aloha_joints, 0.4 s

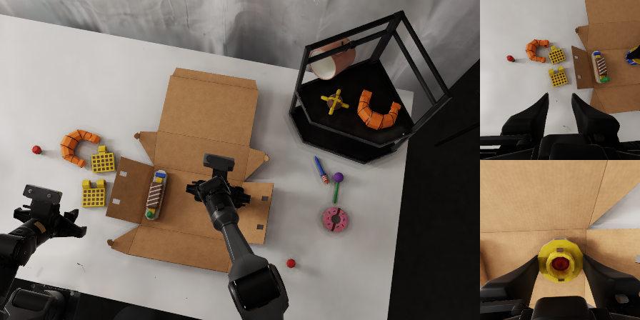R joints 39 118 -85 -7 51 37, 367 -58 30, 17 1 -98, 4 -100 0, 74. L joints -1 52 -35 -5 46 6, 223 282 162, 50 -3 -86, -7 -100 0, 43. Camera 122 -165 1272, 27 6 -96, 21 -98 0
[-0.023, 0.907, -0.608, -0.092, 0.805, 0.104, 0.44, 0.676, 2.066, -1.481, -0.119, 0.891, 0.654, 0.74]

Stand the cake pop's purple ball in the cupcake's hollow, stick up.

[-0.023, 0.907, -0.608, -0.092, 0.805, 0.104, 0.43, 0.677, 2.058, -1.473, -0.119, 0.891, 0.656, 0.96]
